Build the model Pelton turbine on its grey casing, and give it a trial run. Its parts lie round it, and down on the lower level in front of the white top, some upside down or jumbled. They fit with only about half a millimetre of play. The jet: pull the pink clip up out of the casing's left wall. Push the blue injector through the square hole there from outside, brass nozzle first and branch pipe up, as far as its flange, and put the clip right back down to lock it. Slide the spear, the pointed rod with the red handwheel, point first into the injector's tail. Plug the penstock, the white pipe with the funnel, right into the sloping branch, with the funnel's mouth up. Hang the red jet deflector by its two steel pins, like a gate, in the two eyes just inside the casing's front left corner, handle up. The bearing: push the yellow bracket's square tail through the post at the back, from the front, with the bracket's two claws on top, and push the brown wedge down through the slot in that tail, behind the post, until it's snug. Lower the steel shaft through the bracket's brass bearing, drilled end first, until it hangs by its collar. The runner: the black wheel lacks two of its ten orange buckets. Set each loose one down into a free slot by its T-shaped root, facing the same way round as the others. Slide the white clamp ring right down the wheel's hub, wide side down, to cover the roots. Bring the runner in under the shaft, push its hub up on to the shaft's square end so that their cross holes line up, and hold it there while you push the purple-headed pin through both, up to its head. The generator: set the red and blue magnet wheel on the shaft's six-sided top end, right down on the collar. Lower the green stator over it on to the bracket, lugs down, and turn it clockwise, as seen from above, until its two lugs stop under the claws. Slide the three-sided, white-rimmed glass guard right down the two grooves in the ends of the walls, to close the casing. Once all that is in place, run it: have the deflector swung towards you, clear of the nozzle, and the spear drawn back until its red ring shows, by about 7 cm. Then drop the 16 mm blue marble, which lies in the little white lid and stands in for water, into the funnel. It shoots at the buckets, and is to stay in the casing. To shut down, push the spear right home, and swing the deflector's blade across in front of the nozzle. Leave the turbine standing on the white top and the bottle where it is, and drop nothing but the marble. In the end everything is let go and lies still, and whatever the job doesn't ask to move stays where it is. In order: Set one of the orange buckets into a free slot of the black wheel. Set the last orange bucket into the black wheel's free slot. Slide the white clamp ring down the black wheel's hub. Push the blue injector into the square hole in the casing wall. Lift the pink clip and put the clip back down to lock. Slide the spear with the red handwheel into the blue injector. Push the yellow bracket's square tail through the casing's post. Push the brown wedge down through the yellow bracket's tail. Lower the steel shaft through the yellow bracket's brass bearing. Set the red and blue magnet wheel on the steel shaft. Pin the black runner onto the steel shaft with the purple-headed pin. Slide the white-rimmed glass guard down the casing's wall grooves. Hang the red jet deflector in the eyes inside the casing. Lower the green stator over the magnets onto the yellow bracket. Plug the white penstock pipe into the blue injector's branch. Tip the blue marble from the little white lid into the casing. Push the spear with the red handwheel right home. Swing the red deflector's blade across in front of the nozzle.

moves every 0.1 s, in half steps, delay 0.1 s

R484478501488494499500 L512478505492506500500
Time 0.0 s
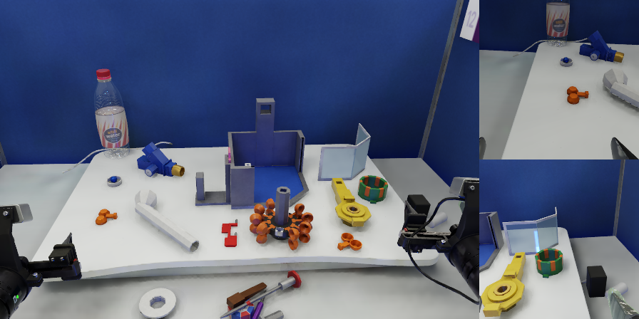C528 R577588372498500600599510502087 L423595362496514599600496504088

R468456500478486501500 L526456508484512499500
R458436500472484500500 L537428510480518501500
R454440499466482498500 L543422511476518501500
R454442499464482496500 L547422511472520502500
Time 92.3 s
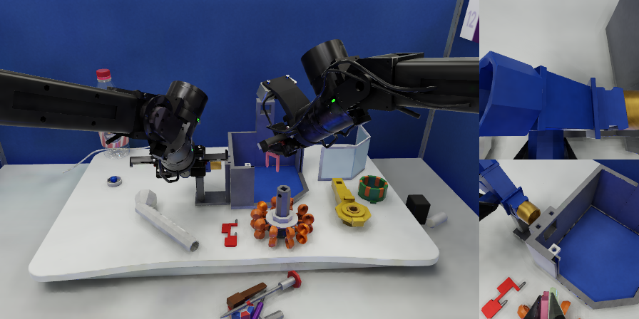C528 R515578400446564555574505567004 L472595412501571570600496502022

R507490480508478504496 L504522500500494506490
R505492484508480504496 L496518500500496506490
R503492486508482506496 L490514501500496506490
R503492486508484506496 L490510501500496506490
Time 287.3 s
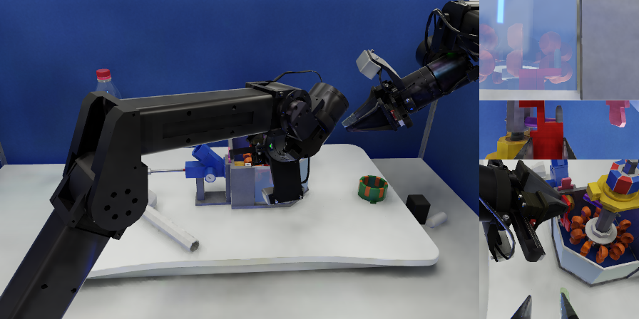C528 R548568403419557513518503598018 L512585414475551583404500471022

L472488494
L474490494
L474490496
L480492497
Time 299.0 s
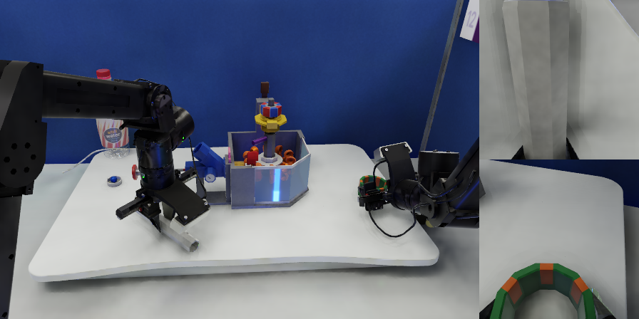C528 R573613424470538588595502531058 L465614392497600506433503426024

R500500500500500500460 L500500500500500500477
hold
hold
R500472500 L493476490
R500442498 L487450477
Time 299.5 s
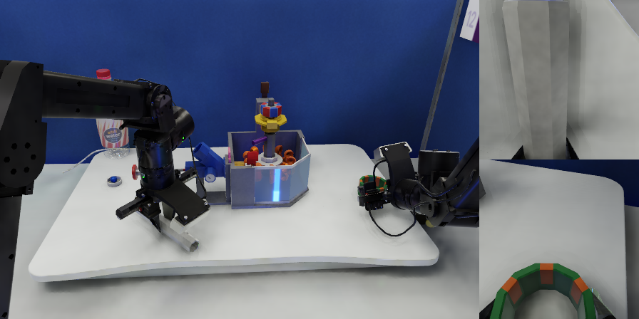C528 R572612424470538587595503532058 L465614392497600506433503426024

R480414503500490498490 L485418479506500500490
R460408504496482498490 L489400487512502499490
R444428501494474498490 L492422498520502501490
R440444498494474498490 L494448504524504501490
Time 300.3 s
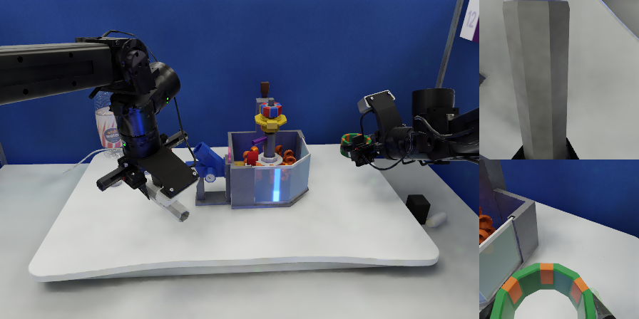C528 R559588426454540579587501550058 L463594390499597524432516429024

R440442502498474498490 L497464518530502498490
R460466500498480498490 L499472514522502499490
R462474498496482498490 L499474516522500499490
R454464499496478498490 L499472516526500500490
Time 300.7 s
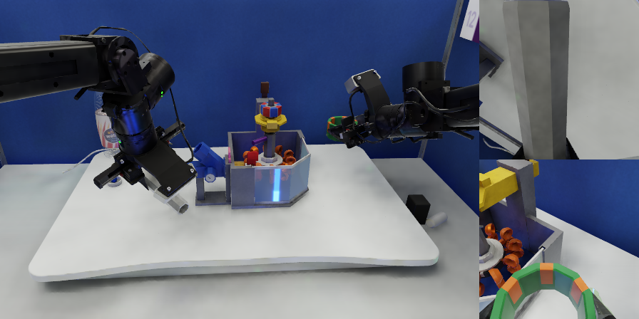C528 R551579427445540573580500560058 L463590391500593536431526432024

R440446500500474500490 L499462518532500500490
R460466496498482500490 L499470516524498499490
R462470496496482500490 L499472516522498499490
R452462501496478500490 L497470518526498500490
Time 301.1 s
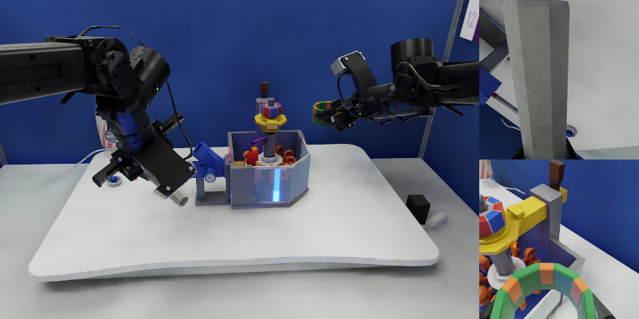C528 R543571428436540566572500570058 L462586393501588548431535437024

R438450500500472500490 L499462520532498498490
R458470496498480500490 L499468518524498497490
R460474496498480500490 L499468518524498497490
R450466501498478500490 L497468518528498498490
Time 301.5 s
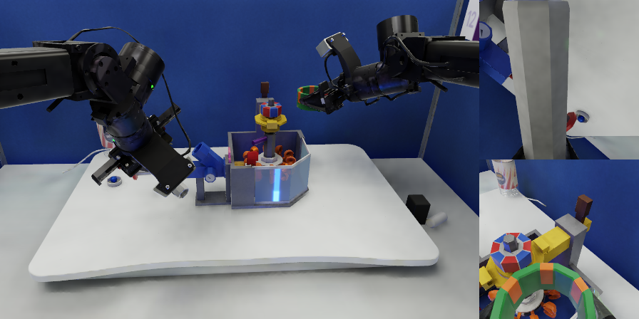C528 R534563430428541556561500579058 L462581395502580560432545442024

R434454500498472502490 L499460522532496498490
R430460498498470504490 L498454528538496498490
R430470500496470504490 L498452530542496497490
R452484497496478502490 L498460526534496498490
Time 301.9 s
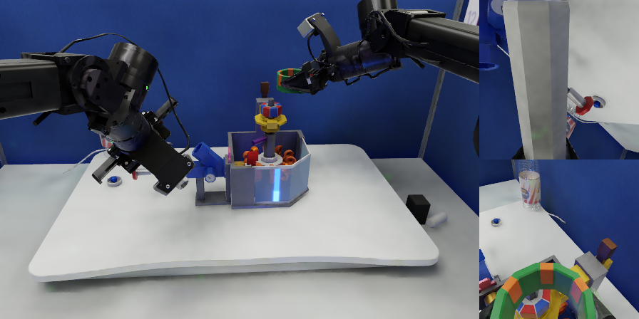C528 R521554432418539543547500588058 L462577398502567574433556451024

R462504494496482502490 L498458530536496498490
R466516498498484502490 L496456532540496498490
R474528498498488502490 L496452538548494499490
R486534493498494502490 L498450542550494499490
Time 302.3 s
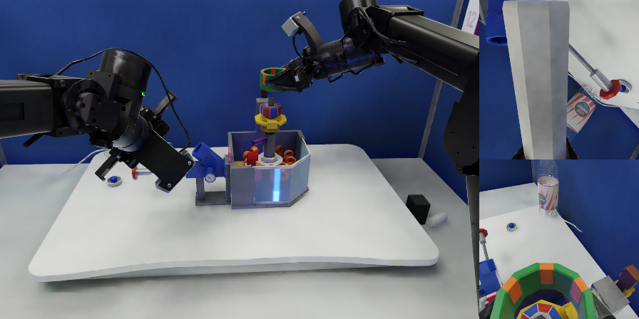C528 R516556433415539536540502592058 L462573402502554584433563461024

R496516494 L497454544550494501490
R498494494 L497456546550494503490
R498482494506498502490 L496466532536494502490
R498486494 L494468528532494502490
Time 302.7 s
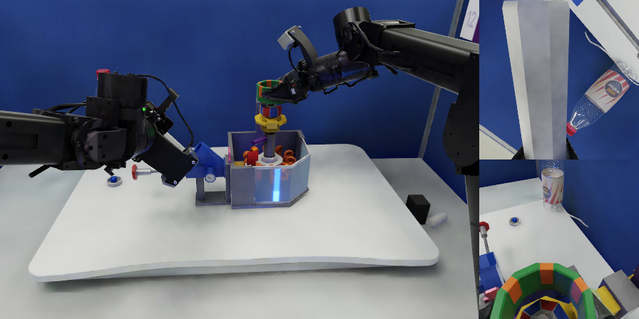C528 R515561433415539535539503592058 L462570409499529596431569478024

R498490494 L494472528532492502490
R498492494 L494476528530492502490
R498494496 L493474520524494501490
L493472516522494499490
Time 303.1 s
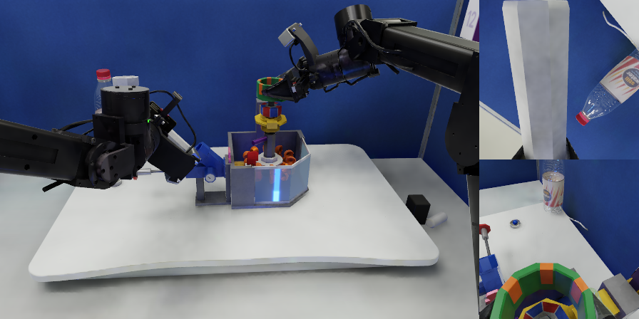C528 R514560432414538534538503592058 L462569414497516599429569486024

L493476516520494499490
L493480516520494501490
L493478516522492501490
L493478514520492499490
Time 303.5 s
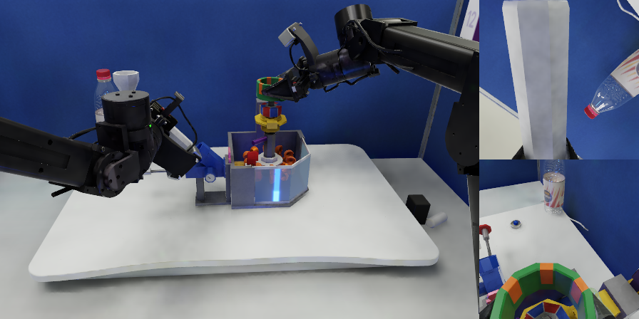C528 R514560432414538534538503592058 L461568416495509599428569490024

L494478508516494497490
L494480502510496497490
L494482500508498496490
L494484498506498496490
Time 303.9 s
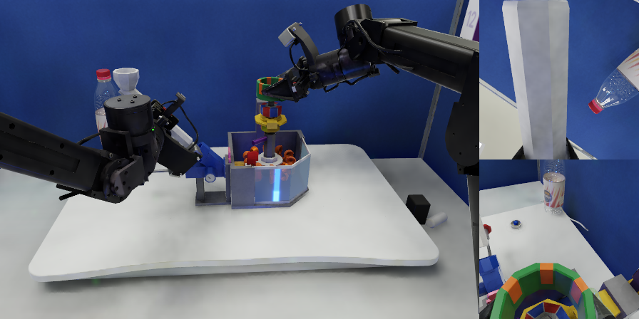C528 R514560432414538534538503592058 L461567418493504600428569492024

L496484498506498496490
L498484498506498496490
L498486498506498498490
L498490498
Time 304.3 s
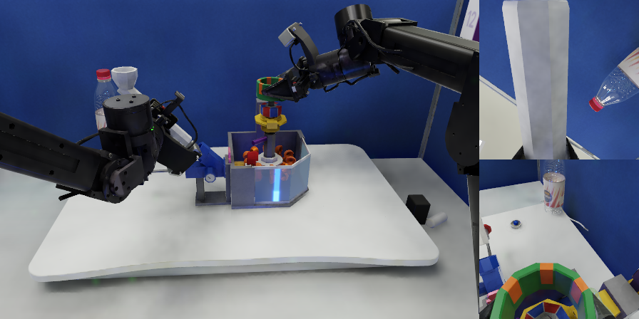C528 R514560432414538534538503592058 L461567418492502600428569493024

L498494498
hold
hold
hold
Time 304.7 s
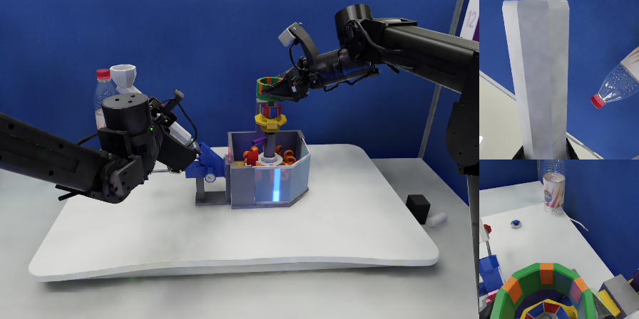C528 R514560432414538534538503592058 L460566418492501600428569494024

hold
R500506500
R500512500
R500516500
R500514500
R500512502
R500506502
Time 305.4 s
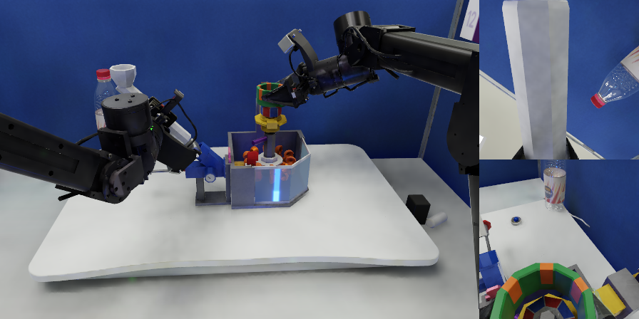C528 R514563432414539534538503592058 L460566418492501600428569494024

R500504502
R500504500
hold
R500502500
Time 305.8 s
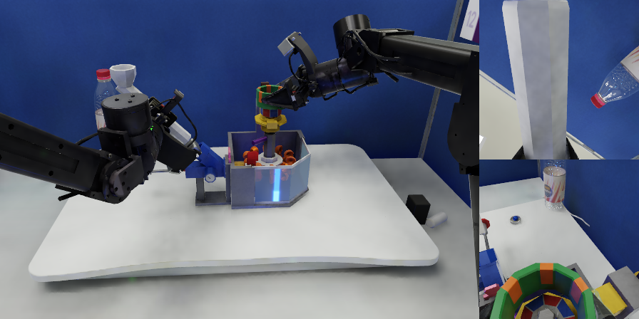C528 R514564432414538534538503592058 L460566418492501600428569494024

R500502500
R500502500
R500502500
R500502502
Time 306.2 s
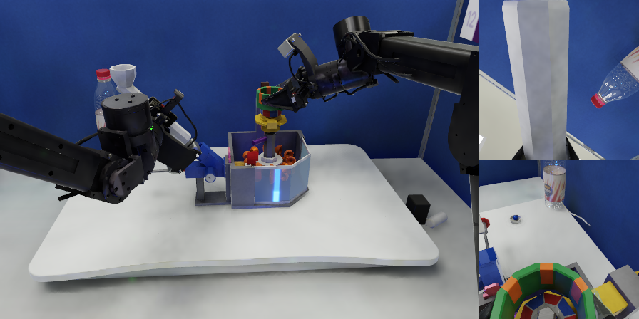C528 R514565432414538534538503592058 L460566418492501600428569494024

R500504502
R500504500
R500506500
R500506500
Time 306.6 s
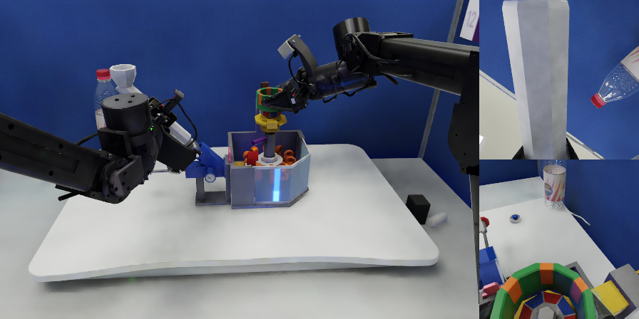C528 R514565432414538534538503593058 L460566418492501600428569494024

R500506502
R500508502
R500510502
R500514500
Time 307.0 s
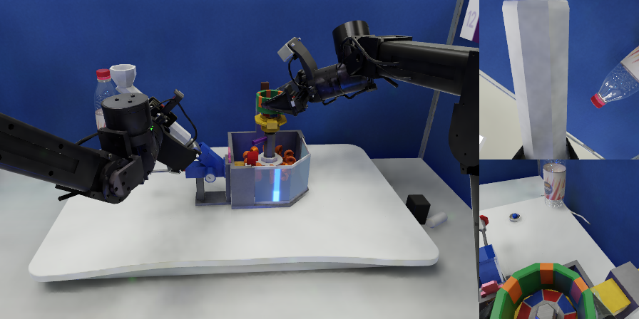C528 R514567432414538534538503593058 L460566418492501600428569494024

R500514500
R502514502
R500508502
R500506502
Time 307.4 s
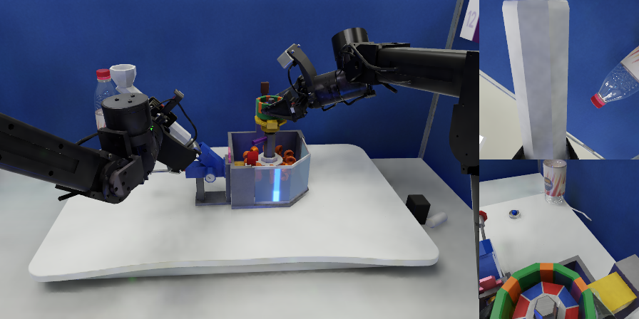C528 R514570432414539534538503593058 L460566418492501600428569494024

R500506502
R502508500
R502510500
R502506500
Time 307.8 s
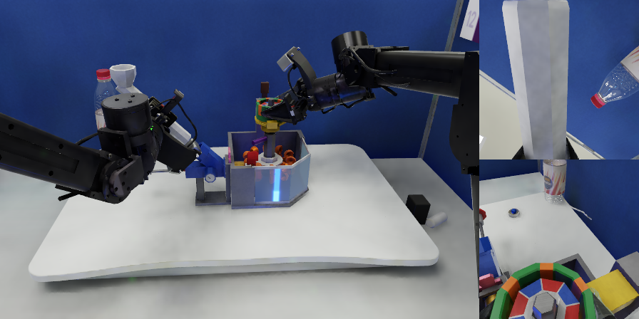C528 R515571432414538534538503593058 L460566418492501600428569494024

R500504500
hold
hold
hold
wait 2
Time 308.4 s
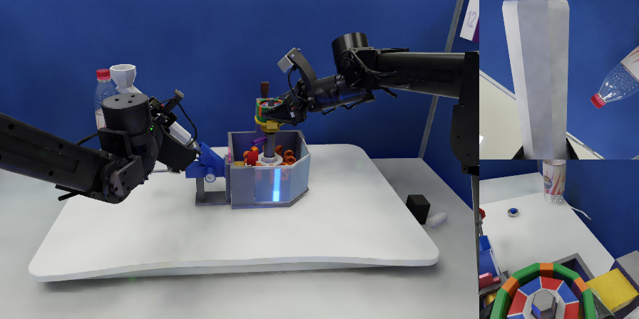C528 R515571432414538534538502593058 L460566418492501600428569494024

hold
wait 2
R502502502500510498490
R502500502500520500490
R502500504498530500490
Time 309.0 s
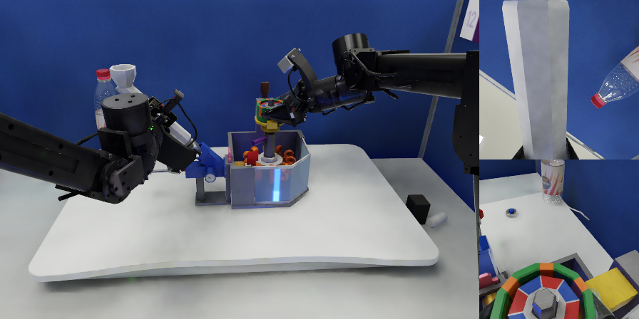C528 R515571432416538539542501591058 L460566418492501600428569494024

R502500506496532500490
R504500506496536502490
R504500506498538502490
R504500506498540502490
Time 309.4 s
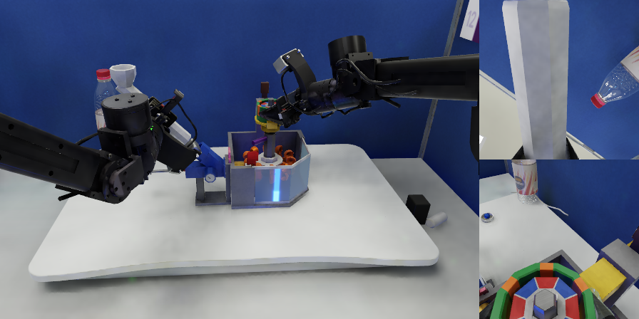C528 R515571432426538556560501580058 L460566418492501600428569494024

R504500506498540502490
R504500504498538502490
R506500504498536502490
R504500504498532502490
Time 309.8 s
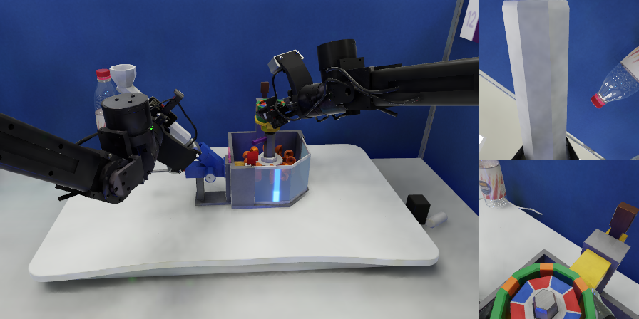C528 R515571433439538569575501566058 L460566418492501600428569494024

R504500504498528502490
R504500504500522502490
R506500502500518502490
R504500502500516502490
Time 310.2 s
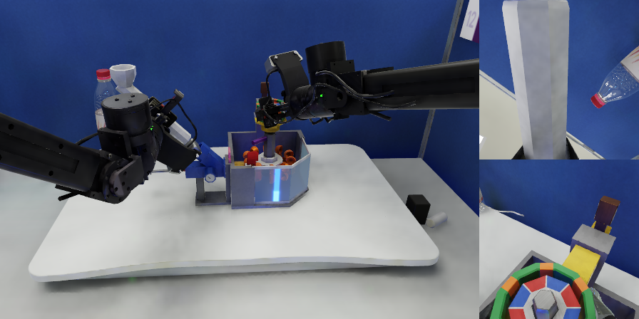C528 R515571433450538578585501553058 L460566418492501600428569494024

R504500502500514502490
R500500500500500500490
hold
hold
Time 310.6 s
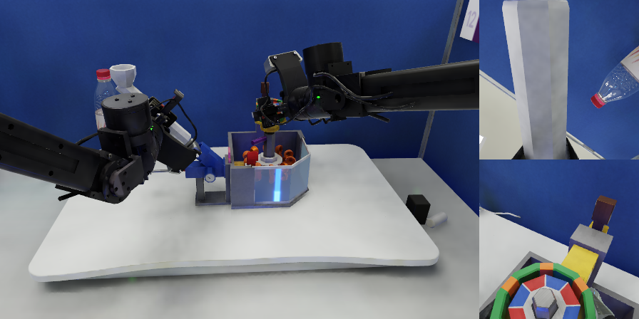C528 R515571433451537579585501552058 L460566418492501600428569494024

hold
hold
R500500500500502500516
R500500500500502500516 L498498500
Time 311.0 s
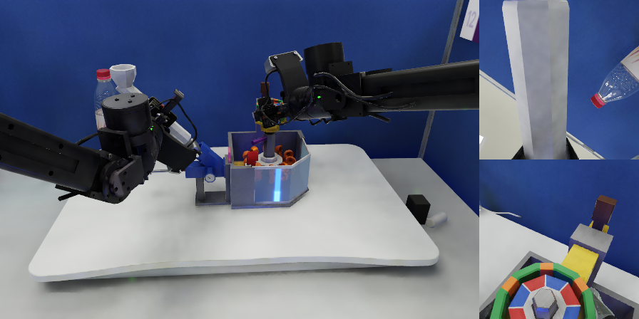C528 R515571433451538579585501553059 L460566418492501600428569494024

R513490479500502500513 L506508500
R528480460 L516518503
R513468443496492496500 L520522503
R494468440492484492500 L516522503
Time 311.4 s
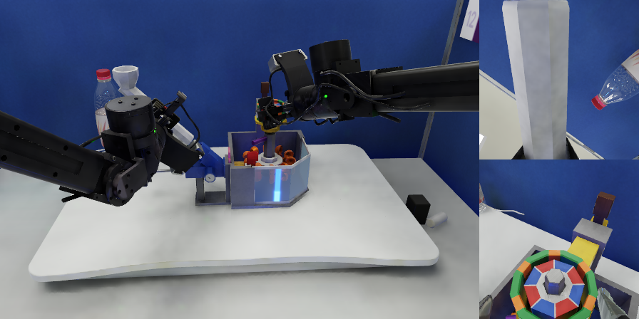C528 R517568427450538578585501553072 L462567418492500600429570494024

R485480447490482491500 L510514501
R473480448491478489500 L506508500
R463478446491474487500 L502506502
R469484454493476490500 L500506502
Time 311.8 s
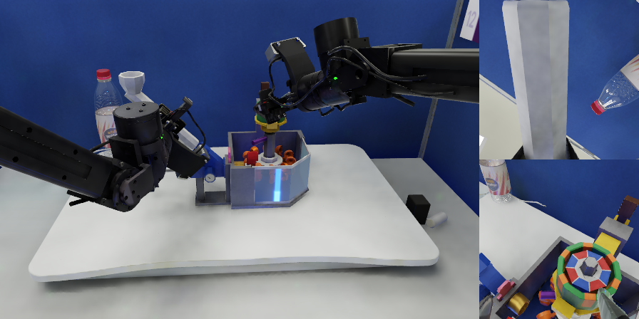C528 R513563417443545569578501563072 L464569418492500600429570494024

R471486456490478491500 L500504502
R472486458490478491500 L500504502
R470488460492480492500 L500504502
R478496469492482492500 L500504502
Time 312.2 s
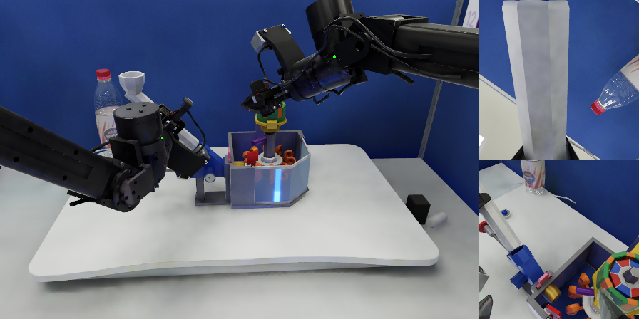C528 R507557407435551557567501575072 L464569418492500600428570494024

R481500475492486494500
R483498479494488496500
R485500483496488496500
R492502492498492496500
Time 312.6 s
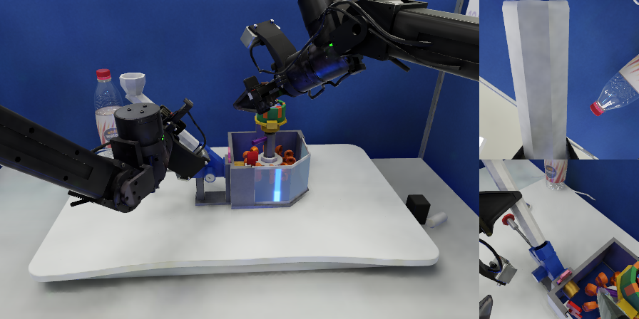C528 R503556403432554550561502580072 L464569418492501600428569494024

R494502492498494496500
R492502492498494498500
R489500489498492498500
R489500489496492498500
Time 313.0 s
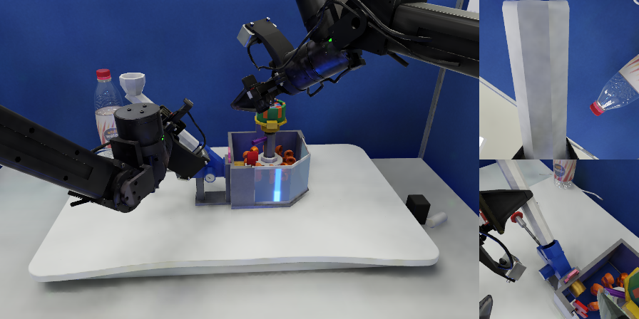C528 R503555402432555547558502581072 L464569418492501600428569494024

R491500489496492496500
R494502494
R498506498
R498506500
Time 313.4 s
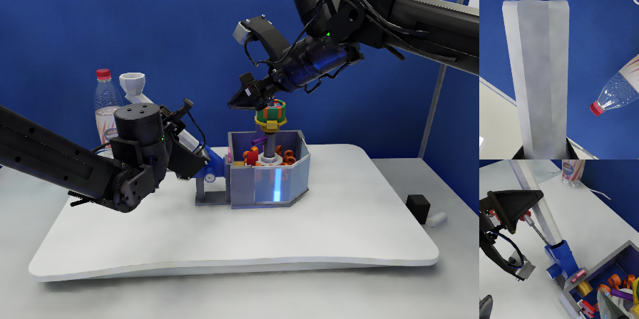C528 R501554400431557544556503583072 L464569418492501600428569494024

R498504502
R500506502
R498506502
hold
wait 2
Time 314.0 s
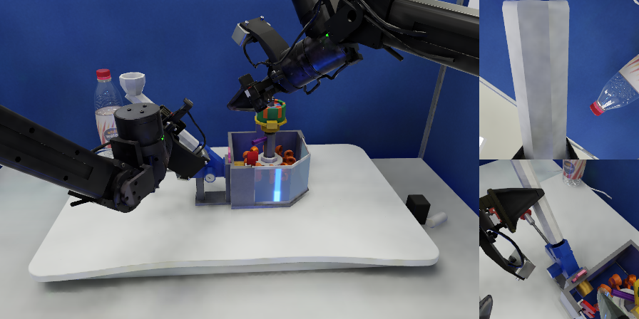C528 R501555400431558544555503583072 L464569418492501600428569494024

hold
L502504498500498500490
L502506498
L504506498
L506504498
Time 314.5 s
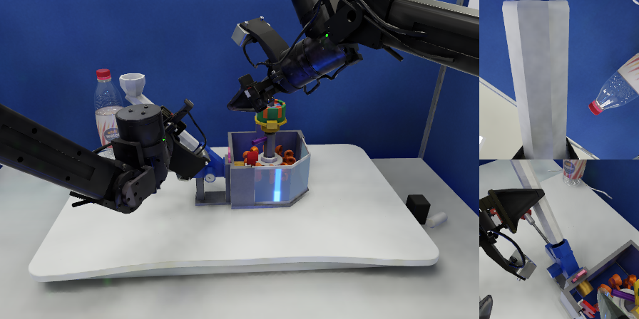C528 R501555400431558544555503583072 L464570418491500600429570493024

L506506498
L506506498
L504506498
L504504496
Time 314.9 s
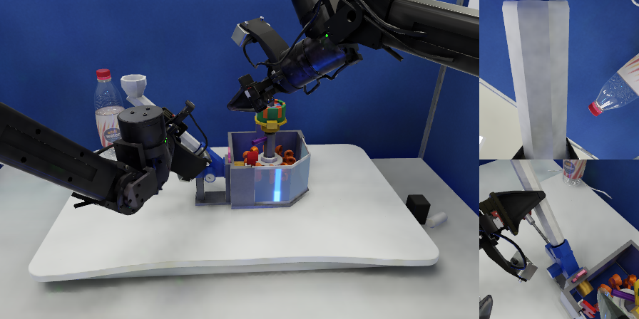C528 R501555400431558544555503583072 L465570418491500600429570493024

L504504496
L506506496
L506508496
L504510498
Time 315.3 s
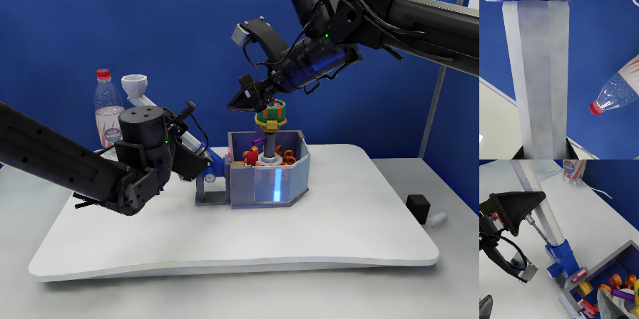C528 R501555400431558544555503583072 L465570418491500600429570493024

L504508498
L506510498
L508512498
L512514499
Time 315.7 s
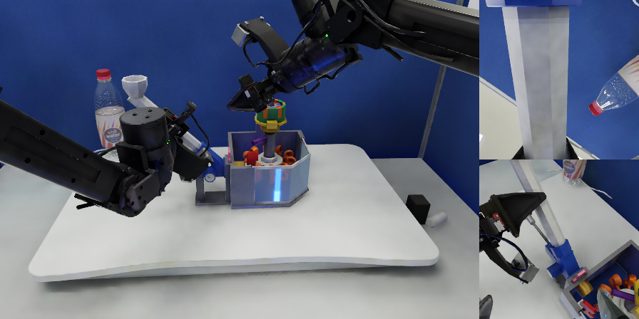C528 R501555400431558544555503583072 L465571418490499599429570493024

L514518499
L514516499
L510512499
L508510498
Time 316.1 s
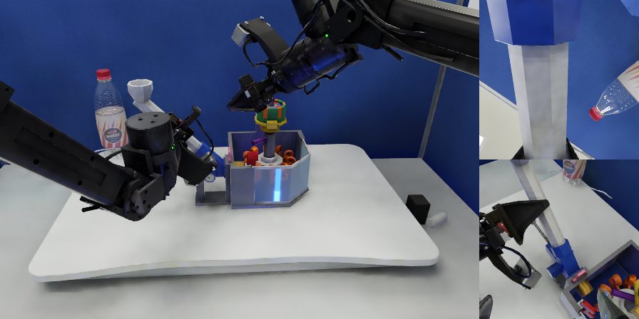C528 R501555400431558544555503583072 L468573418491500600429570494024

L506510498
L508510500
L508510500
L506508498496502502490
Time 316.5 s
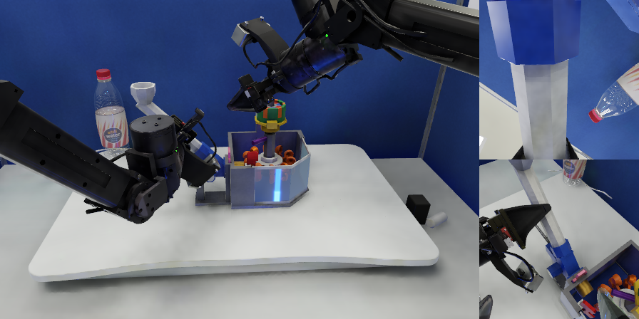C528 R501555400431558544555503583072 L468574418491500600429570494024

L506510498
L506510498
L504506498
L502504498498502502490
L502504498
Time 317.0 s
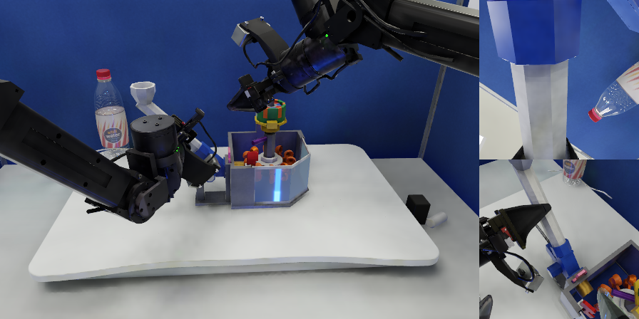C528 R501555400431558544555503583072 L468574418490500600429570493024

L502504500
L502504500
L502504498
L502504498
L502504498
L502504498
L502504498
L502504498
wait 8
L500500500500500500516
L500498500500500500516
L500498472500500498513
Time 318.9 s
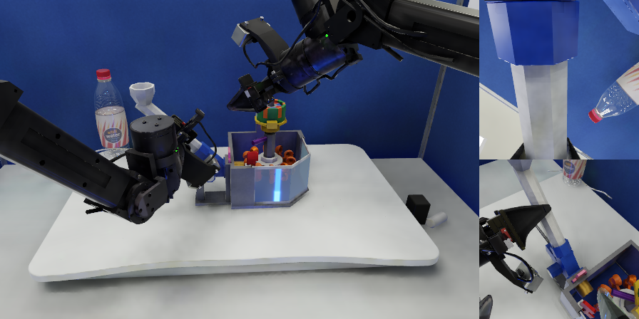C528 R501555400431558544555503583072 L469574418491501600428569493032

L495490446502496496500
L469476446501490480500
L440466460498486466500
L425466480497482458500
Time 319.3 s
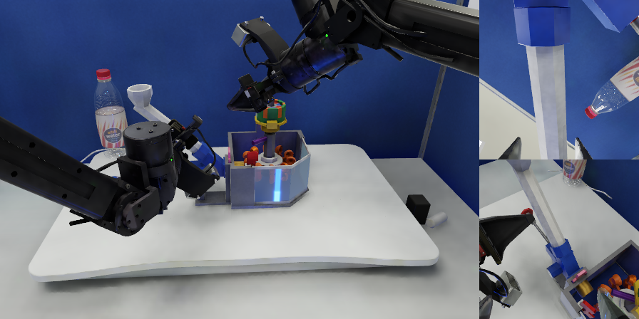C528 R501555400431558544555503583072 L467573409492503600431572492039

L424472489495480458500
L426476494495480458500
L428470496497480458500
L430470498497480458500
